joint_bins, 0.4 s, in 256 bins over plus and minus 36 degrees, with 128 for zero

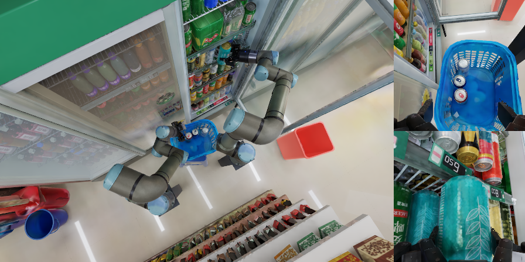R joints 36 -85 104 -94 -21 -105, 591 -476 1299, 70 62 -34, -66 75 0, 66. L joints 37 -75 133 -168 -103 -138, 356 -39 982, 1 -39 -92, -99 10 -5, 88. Camera 49 18 2397, 18 -10 -98, -50 -87 0

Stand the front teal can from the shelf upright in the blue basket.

122 120 132 146 126 112 76 125 137 122 124 129 125 255
